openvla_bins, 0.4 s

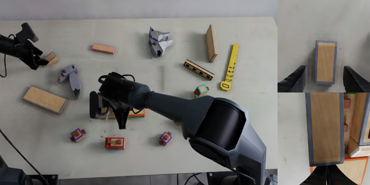R -53 53 701, 4 29 96, -7 -95 29, 0. L -389 -141 806, 38 11 92, 58 74 -34, 51. Camera 717, 2 -44 -90

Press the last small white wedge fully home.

131 133 134 124 133 125 0 128 128 128 128 128 128 132
